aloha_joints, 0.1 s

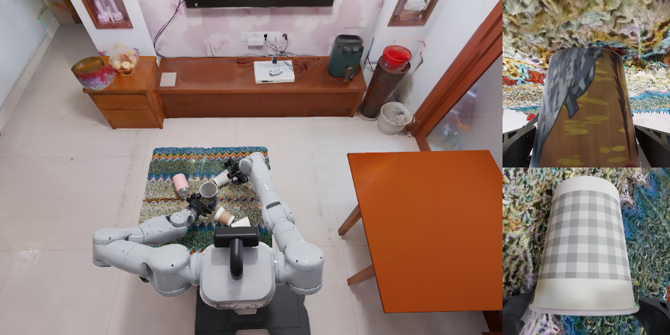R joints -41 -100 72 -36 -68 -28 58, 573 72 43, 21 51 -83, 71 50 50, 79. L joints 37 -23 16 -103 113 15 -16, 439 175 58, 76 -44 -47, 49 87 -1, 69. Camera -163 -47 1362, 51 0 -86, -1 -100 -1
[0.642, -0.400, 0.275, -1.803, 1.975, 0.267, -0.288, 0.88, -0.722, -1.739, 1.263, -0.627, -1.193, -0.482, 1.017, 1.00]

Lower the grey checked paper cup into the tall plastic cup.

[0.642, -0.400, 0.275, -1.803, 1.975, 0.267, -0.288, 0.85, -0.687, -1.755, 1.252, -0.540, -1.207, -0.489, 0.962, 1.00]
